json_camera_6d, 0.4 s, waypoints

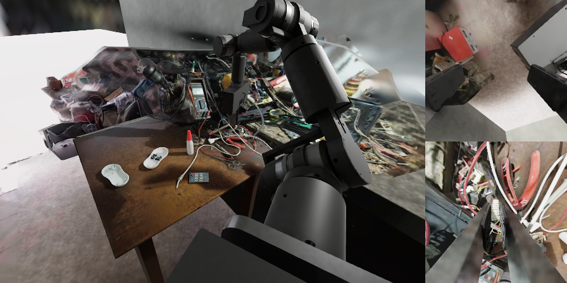R 89 -79 848, -1 82 57, -47 50 -73, 10. L -529 564 73, 4 84 55, 95 -20 24, 86. Base. Head -62 35. Camera 488, 2 -82 -57
{"right": {"position": [0.089, -0.079, 0.848], "rotation": [0.881, 0.279, -0.381, -0.472, 0.498, -0.728], "gripper": 0.010}, "left": {"position": [-0.529, 0.564, 0.073], "rotation": [-0.314, -0.510, 0.801, 0.949, -0.205, 0.241], "gripper": 0.086}, "base": [0.000, 0.000, 0.000], "head": [-1.077, 0.613]}

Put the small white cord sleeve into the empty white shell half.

{"right": {"position": [0.089, -0.086, 0.842], "rotation": [0.884, 0.276, -0.377, -0.467, 0.498, -0.731], "gripper": 0.008}, "left": {"position": [-0.529, 0.564, 0.073], "rotation": [-0.314, -0.510, 0.801, 0.948, -0.205, 0.241], "gripper": 0.086}, "base": [0.000, 0.000, 0.000], "head": [-1.075, 0.613]}
